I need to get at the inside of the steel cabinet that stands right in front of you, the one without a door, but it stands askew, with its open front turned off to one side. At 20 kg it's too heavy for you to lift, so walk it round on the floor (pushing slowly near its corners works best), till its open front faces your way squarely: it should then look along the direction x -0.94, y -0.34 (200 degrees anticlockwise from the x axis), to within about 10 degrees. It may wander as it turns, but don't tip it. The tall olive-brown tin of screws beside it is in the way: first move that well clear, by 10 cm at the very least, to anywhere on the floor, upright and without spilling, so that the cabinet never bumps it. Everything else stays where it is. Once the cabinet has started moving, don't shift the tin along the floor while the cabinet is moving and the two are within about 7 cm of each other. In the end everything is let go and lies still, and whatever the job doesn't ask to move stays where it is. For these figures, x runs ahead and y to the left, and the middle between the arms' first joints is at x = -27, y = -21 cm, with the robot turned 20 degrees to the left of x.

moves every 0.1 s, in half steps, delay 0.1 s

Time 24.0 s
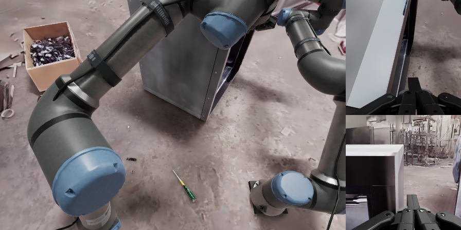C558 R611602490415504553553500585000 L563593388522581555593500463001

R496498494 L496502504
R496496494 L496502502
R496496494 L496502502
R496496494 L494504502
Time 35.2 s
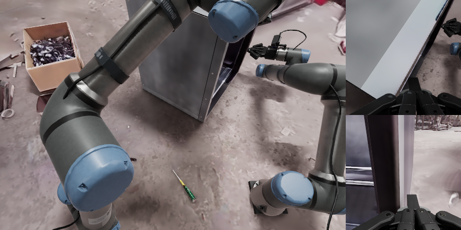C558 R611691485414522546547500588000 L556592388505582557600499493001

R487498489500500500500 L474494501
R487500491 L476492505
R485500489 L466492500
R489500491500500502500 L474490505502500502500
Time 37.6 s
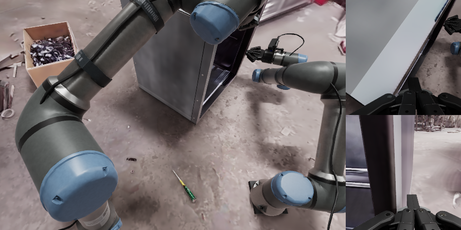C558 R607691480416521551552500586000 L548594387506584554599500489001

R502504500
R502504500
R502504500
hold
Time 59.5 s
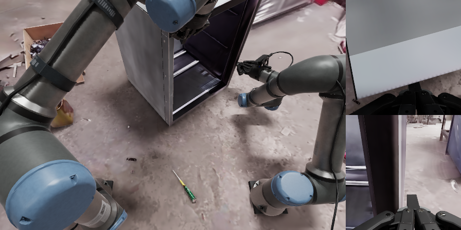C558 R592692458438524574576498565000 L512601384483590540592500539001

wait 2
R500500494 L494488502
R497496486 L488480505
R497496486 L488482505
R492496492 L492492504
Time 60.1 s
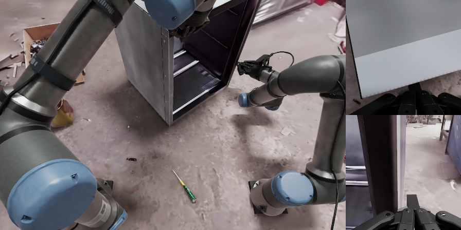C558 R593691457438525574576498565000 L511599384484590540592500539001

R490498497 L490494509
R488498495 L489492511
R485498491 L485490513
R483498491 L483488511
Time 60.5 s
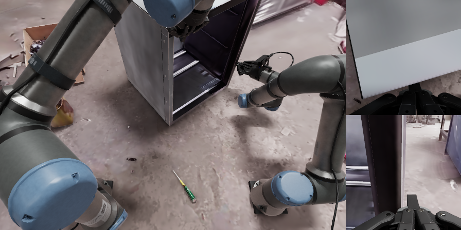C558 R592691456438525575577498564000 L511599384484591539592500539001

R483498491 L481486513502500500499
R479498491500498500500 L477488513
R481498491500500500500 L477488513504502500499
R479498489 L469490516
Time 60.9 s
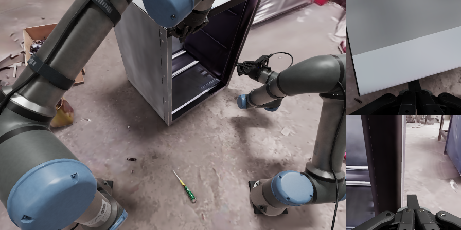C558 R591691456439525575577498563000 L510599384484591539592500538001

R485498489500502502500 L479492511504502500499
R483498487 L465492516
R500500500 L500500500500500500500
R500500500500500500500 L500500500
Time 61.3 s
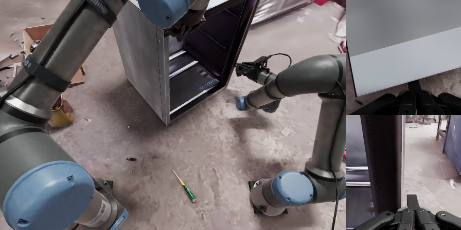C558 R590691455441524577579498562000 L508599384485591539593500537001

R509500510 L516500493
R504500506 L508498498
R504500506 L506500496
hold
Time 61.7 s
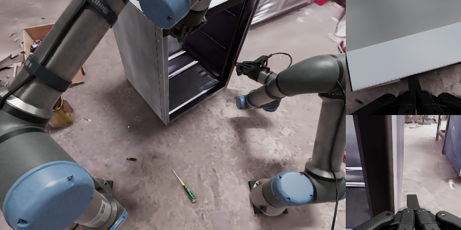C558 R591691456441524577579498561000 L509599383484591539593500538001

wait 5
R496500492500496502500 L488496501502498502499
R491498486502492504500 L476494499506498502499
R489498487500492502500 L476494501
R492498492 L486496503
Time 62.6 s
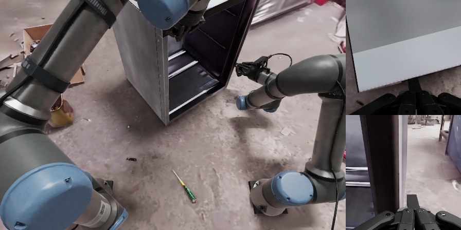C558 R590691454438523575577499564000 L507598383483590541592500538001

R488500495 L492496506
R484500493 L490496507
R481498491500500502500 L488496507
R481498489 L486494507
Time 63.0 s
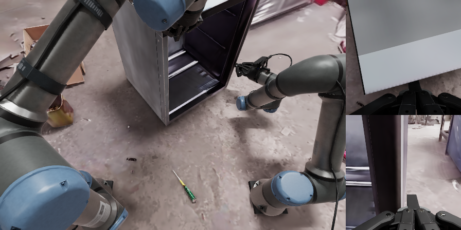C558 R590691454439524576578498563000 L506598383484590541593500538001

R481498489 L486494507502500502499
R483498487 L484494507
R481498487500498500500 L482494507502502500499
R479498489 L482496507
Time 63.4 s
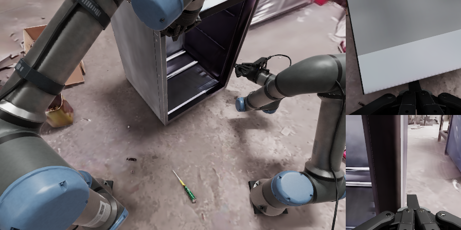C558 R589691453440524576578499562000 L505598384483590541593500537001

R481498491 L484496507
R481498491 L482496507502502500499
R481498489500498502500 L482496507
R483498489 L484496507
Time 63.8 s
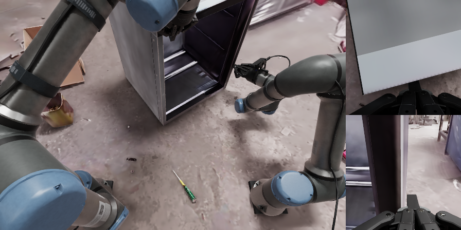C558 R588691452440524577579499562000 L503598384484590541593500536001

R481498487500500500500 L478496507
R483498489 L482496509502500502500
R481498489 L480494509
R479498489500498502500 L477494511502502500499
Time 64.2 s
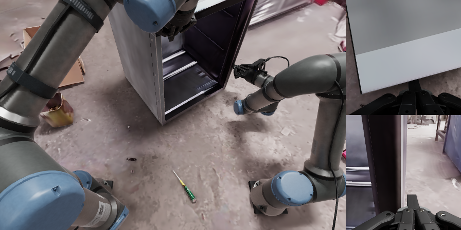C558 R587691451442524578580498560000 L502598384485590541594500535001

R481498489 L480494509
R479498489 L471494512
R483498491 L482492507504500500500
R481498491500498500500 L468496510
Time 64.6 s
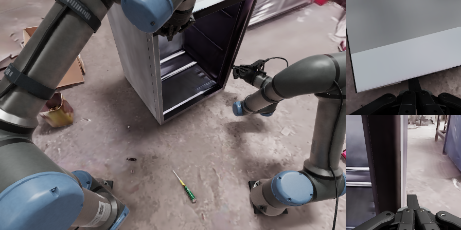C558 R586691450442523578580499559000 L500598384485590541594500534001

R481498491 L476496507502502502500
R479498489500500500500 L468498510
R483498491 L482496509502502502500
R483496491 L474496509
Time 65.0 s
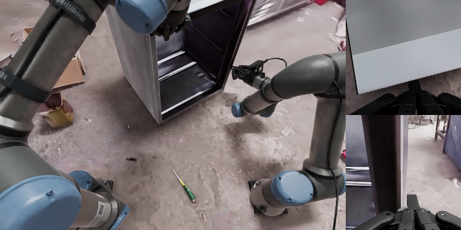C558 R584691449444524579581499558000 L498599384486590541594500533001

R483496491 L480494509
R481496491500500502500 L470498510502504500499
R484496493 L480494509
R483496491 L469496512
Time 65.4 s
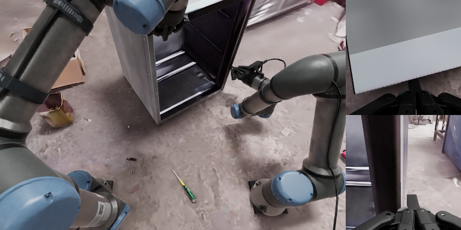C558 R583691448444524580582499557000 L496599385487590541595500531001

R485496491 L482492507
R483496489500498500500 L469496512502502502499
R486496493 L480492507
R484496493500500500500 L474494509
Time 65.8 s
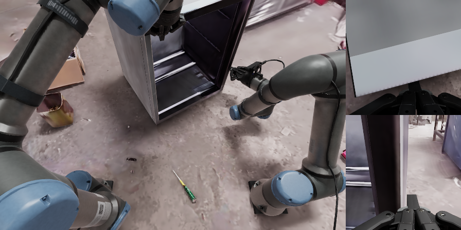C558 R582691447445524580582499557000 L494599385487590541595500530001

R486496493 L478494509504500500500
R483496491 L471496512
R485496491502500500500 L476496509502502500500
R483496491 L471496512
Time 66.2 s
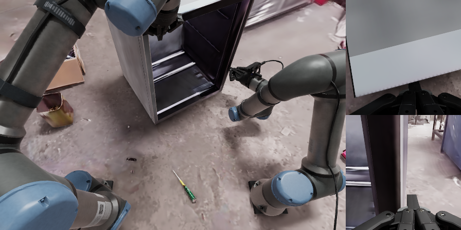C558 R581691447446524581583499556000 L493599385487590542596500529001

R484496493 L474496509502502502499
R479498491500498502500 L471496512
R486498493 L477496511504502502500
R483498491 L469496514
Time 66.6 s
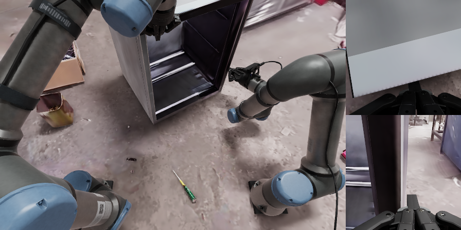C558 R580691446447523582584498555000 L491599386488590542596500528001

R488496493500500500500 L480494509
R486498493 L467496514502504502499
R488498495 L480492509
R486498495500500500500 L469496512
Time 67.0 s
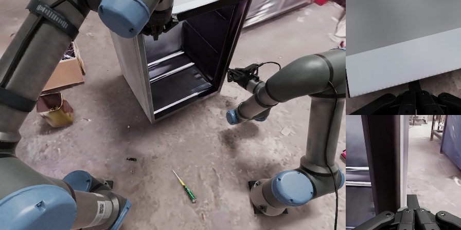C558 R578691445448523582584498554000 L489600386489590542597500526001

R488498495 L480494509
R486498493500502500500 L467496512504502500499
R490498493 L480494509
R487496491 L473496511
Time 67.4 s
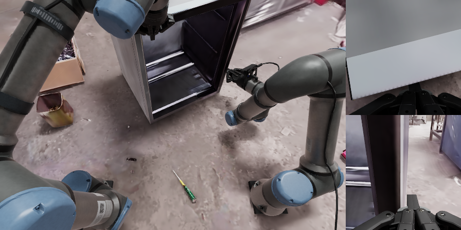C558 R577691444449524583585498553000 L487600387489590542597500525001

R490496493500500502500 L481494511
R486496493 L469496514502502502499
R486496495 L475496511
R482498495500500500500 L465496514
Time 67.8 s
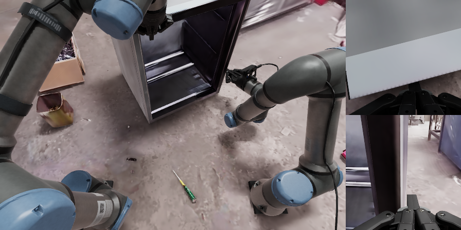C558 R576691443450523583586499552000 L485600387490590542597500524001

R488498495 L482494509504500500500
R488498493 L475494511
R487498491500500500500 L475496511
R488498495 L481496511502500502500
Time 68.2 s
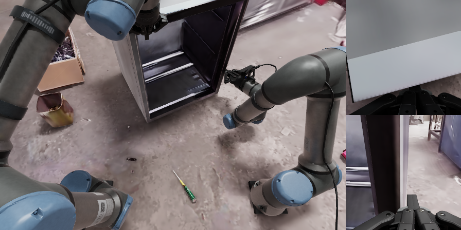C558 R575691443451524584586499550000 L483600387490590542597500522001

R488498495 L471498514
R488498497 L481496511
R488496495 L477498513502502502499
R492496496500500502500 L486496509
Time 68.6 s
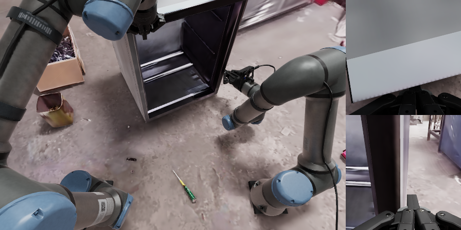C558 R573691442452524584587498550000 L481600388491590542598500522001

R490496495 L479498511
R490498497500502500500 L486496507
R490498499 L481498511
R490498501 L492496504
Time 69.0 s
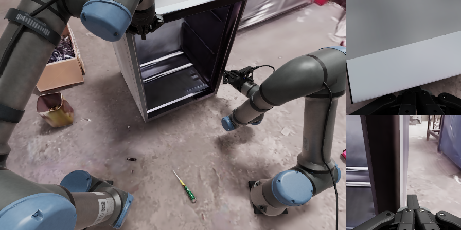C558 R573691442453524585587499549000 L480601388491590543598500521001

R490498499 L484498507502500500499
R490498497 L488498503
R490496495 L488498505
R490496493 L488496505
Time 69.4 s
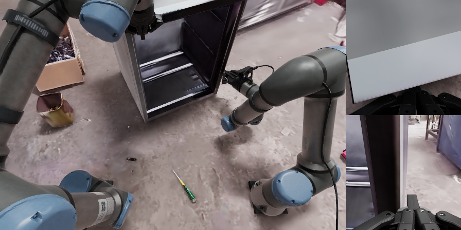C558 R573691442454524585588498548000 L480601388491590543598500520001

R488496493500500502500 L482498507502502502499
R486498497 L488498505
R484496495 L486498505
R488498499 L490498505
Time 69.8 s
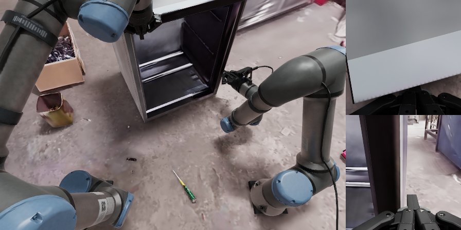C558 R572691441455524586588499547000 L479600388491590543598500519001

R492498498 L490500505
R492498498 L490500505
R490496499 L494500504
R492496498 L490500507
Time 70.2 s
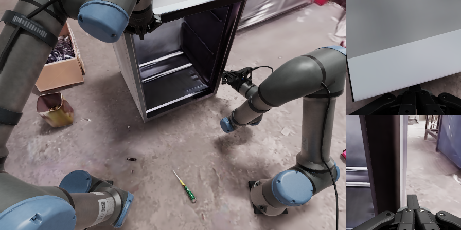C558 R572691441454524586588499547000 L478601388491590543598500519001

R492496498 L494500504
R500500500500500500500 L500500500
hold
R502500500 L502500498
hold
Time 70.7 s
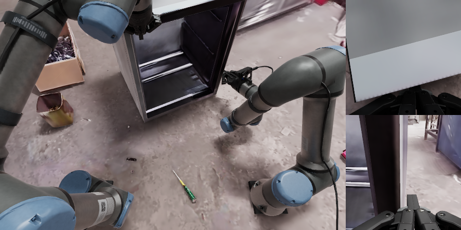C558 R572691441454524586588499547000 L478600388491590543598500520001

hold
hold
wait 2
R498496494502496502500 L496496500
R495494488502492502500 L492492498
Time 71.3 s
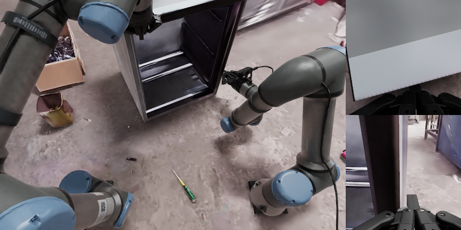C558 R572691441454524586588499547000 L478601388491590543598500520001

R491494488502492502500 L490490501
R485498491 L490492505
R482498493 L490494507500500498500
R477498491500500502500 L486494509
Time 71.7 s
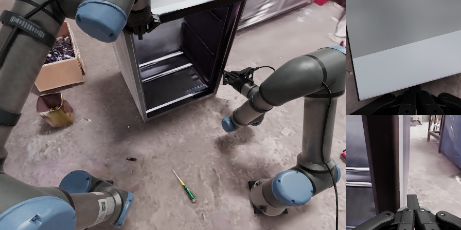C558 R573691440452523585587499550000 L478600388492590543598500519001

R475496489 L482494509502500500500
R481496491 L486492507
R479496491 L481492511502502500499
R477496489500498500500 L479492513502504500499
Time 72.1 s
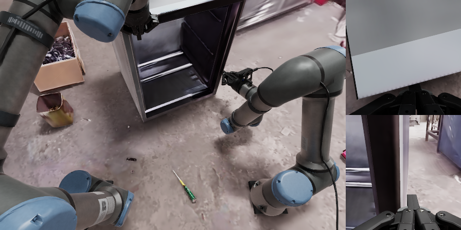C558 R571691439453523586588500548000 L476600388492590542598500519001

R479496491 L485496511
R477496489 L479494513
R482496493500500500500 L487498511504502500499
R479496491 L475496515
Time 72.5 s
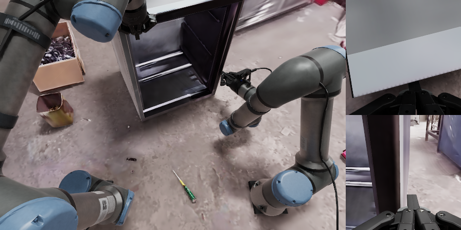C558 R570691438454523586588499547000 L474600388493590542599500517001

R481496491 L484496509
R481496489502498502500 L479496513
R477496489 L477496515502504500499
R480496493502500502500 L481496513
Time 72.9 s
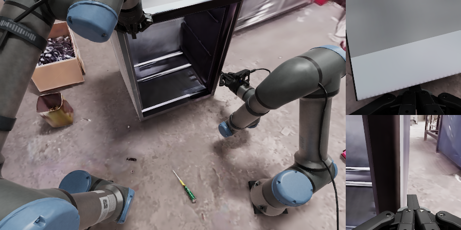C558 R569691438456523587589499545000 L473600389493590543599500516001

R476498493 L475496515
R484498493 L485496511502502500499
R481498491500498500500 L479496515
R481498489 L485498511
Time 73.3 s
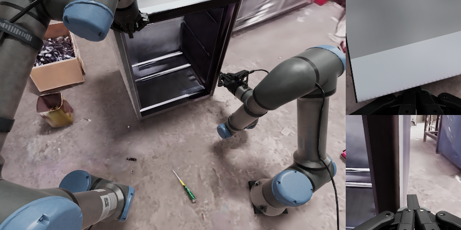C558 R568691437456522587589499545000 L470601390494590543599500515001

R473496487500500500500 L475498515502504500499
R484496493 L485500511
R480496493500500502500 L473500515
R500500500500500500500 L500500500
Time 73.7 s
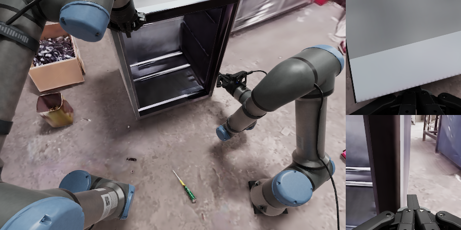C558 R566691436458523588590499544000 L468600391495590543599499513001

L500500500
L508500494
hold
L502498496
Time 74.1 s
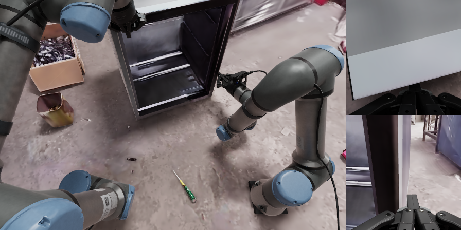C558 R566691436458523588590499544000 L468601390495590544599499513001

hold
hold
R500498498500496502500 L494496498
R500496494502492504500 L488492497502502500499
R498496492502494504500 L488492501
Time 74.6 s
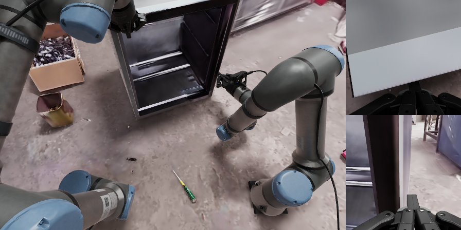C558 R566691436456522587589499545000 L468600390495590544599499513001

R494498494 L492496502
R490500495 L494500506
R486500493 L494498506
R483500491 L492498506
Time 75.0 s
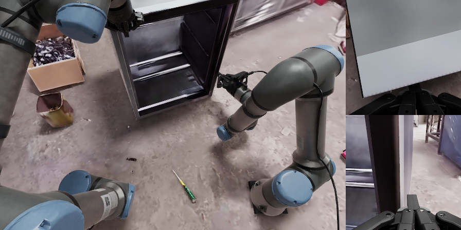C558 R565691435455521587589500546000 L466600390495590544599499512001

R481500491 L490496507
R479500491500498500500 L487496511500502502500
R476500491 L483496513
R477500491 L487498511
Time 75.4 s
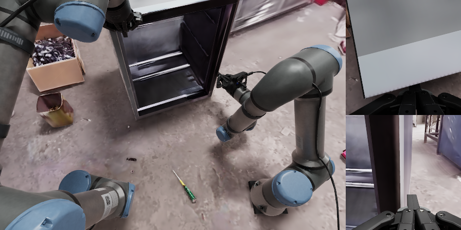C558 R565691435457521588590499544000 L466600390495590544599499512001

R475500489498496500500 L479496517
R479500489498498500500 L489498511502502500499
R477500487 L481498517
R481498487500500502500 L489496511
